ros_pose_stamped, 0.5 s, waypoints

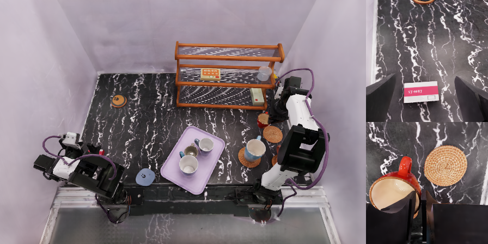R 322 -390 122, 35 -1 -94, -17 -98 -5, 5. L 206 456 110, 94 -17 -30, -17 -98 1, 89. Camera -185 0 942, 52 3 -85, 0 -100 -3
right_pose: {position: {x: 0.3224, y: -0.3904, z: 0.1221}, orientation: {x: -0.980, y: 0.088, z: -0.178, w: 0.011}}
right_gripper: {position: 0.0055}
left_pose: {position: {x: 0.2063, y: 0.4560, z: 0.1101}, orientation: {x: 0.805, y: -0.067, z: 0.587, w: 0.057}}
left_gripper: {position: 0.0888}

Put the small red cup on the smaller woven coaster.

right_pose: {position: {x: 0.3039, y: -0.4528, z: 0.1054}, orientation: {x: -0.966, y: 0.169, z: -0.195, w: -0.005}}
right_gripper: {position: 0.0000}
left_gripper: {position: 0.0887}
